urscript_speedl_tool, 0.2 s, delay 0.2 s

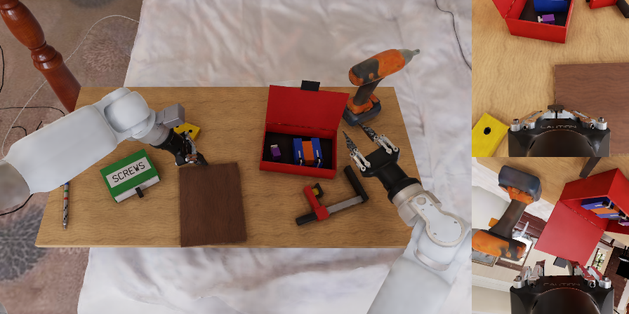R 270 678 463, -37 15 92, -84 38 -40, 39. L -88 839 463, 50 87 5, 9 1 -100, 0. Camera 987, 0 87 50, 100 1 0

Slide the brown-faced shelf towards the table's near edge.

speedl(in_tool([-0.018, 0.123, -0.063, 0.00, -0.17, -0.37]), a=5) # right
rq_move(160) # right
speedl(in_tool([-0.002, 0.052, -0.002, 0.00, 0.00, 0.00]), a=5) # left
rq_move(255) # left
